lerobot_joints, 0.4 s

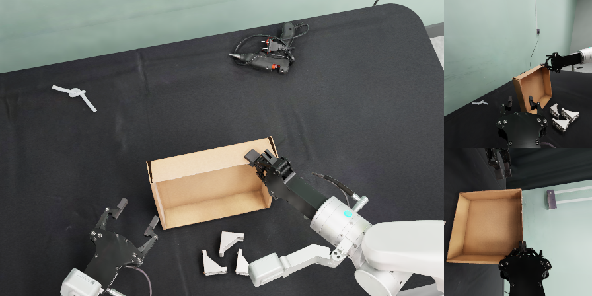R joints 81 57 -119 -120 -2 30 -30, 459 -68 201, 81 57 -14, 17 -1 98, 1. L joints -2 65 44 -114 -35 -19 7, 415 128 164, 77 -64 -5, -64 -76 -14, 49. Camera 173 42 976, 37 -8 -92, -21 -98 0
{"right_j1.pos": 81.1, "right_j2.pos": 56.9, "right_j3.pos": -119.4, "right_j4.pos": -120.1, "right_j5.pos": -2.4, "right_j6.pos": 29.5, "right_j7.pos": -29.8, "right_grip.pos": 2, "left_j1.pos": -2.3, "left_j2.pos": 64.9, "left_j3.pos": 43.7, "left_j4.pos": -113.8, "left_j5.pos": -35.1, "left_j6.pos": -18.6, "left_j7.pos": 7.4, "left_grip.pos": 70}

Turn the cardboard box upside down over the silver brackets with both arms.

{"right_j1.pos": 81.1, "right_j2.pos": 56.9, "right_j3.pos": -119.4, "right_j4.pos": -120.1, "right_j5.pos": -2.4, "right_j6.pos": 29.5, "right_j7.pos": -29.8, "right_grip.pos": 0, "left_j1.pos": -13.7, "left_j2.pos": 69.3, "left_j3.pos": 41.0, "left_j4.pos": -110.0, "left_j5.pos": -46.0, "left_j6.pos": -8.7, "left_j7.pos": -17.3, "left_grip.pos": 84}
